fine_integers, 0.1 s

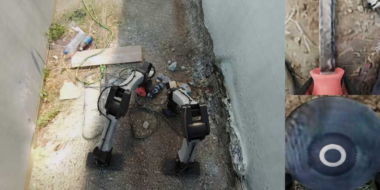R 323 -146 20, 1 0 -100, -24 -97 0, 90. L 497 24 23, 27 -12 -96, -37 -93 1, 31. Camera -105 0 1001, 48 3 -88, 8 -100 1
32289,-14566,1990,-31179,3831,-95,9000,49686,2357,2344,29852,-5775,4434,3137

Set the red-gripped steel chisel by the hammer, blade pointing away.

31832,-14659,1304,-31192,3848,201,9820,49752,3203,1435,30394,-5436,4585,4810
